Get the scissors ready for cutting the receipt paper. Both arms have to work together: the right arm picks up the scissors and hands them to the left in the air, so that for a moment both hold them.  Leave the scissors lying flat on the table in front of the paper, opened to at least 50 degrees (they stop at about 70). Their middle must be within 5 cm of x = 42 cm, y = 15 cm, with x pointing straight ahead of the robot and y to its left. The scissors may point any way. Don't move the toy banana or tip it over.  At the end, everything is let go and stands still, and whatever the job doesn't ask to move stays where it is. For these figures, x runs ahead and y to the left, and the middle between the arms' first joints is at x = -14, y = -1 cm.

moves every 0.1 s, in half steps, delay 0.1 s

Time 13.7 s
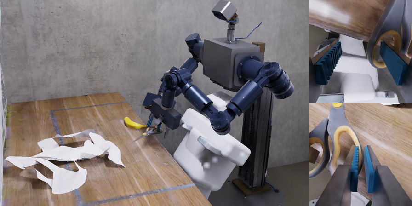C519 R491680677460577450423501563007e520647779 L508685663491596528440473575047e566642608

L507498463489526494500
L510496447485538494500
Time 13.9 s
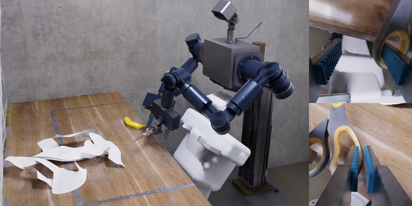C519 R491680677460577450423501563007e520647779 L509685659495597524447477582047e565640607

L502494442482538495500
L494496443480538497500
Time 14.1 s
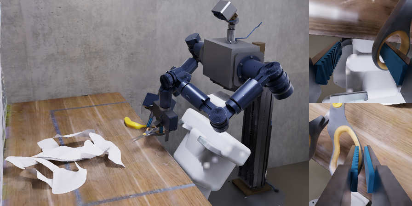C519 R491680677460577450423501563007e520647779 L509685653500598518460483590047e563635606

L486496445480538501500
L479496447481538505500e490486511
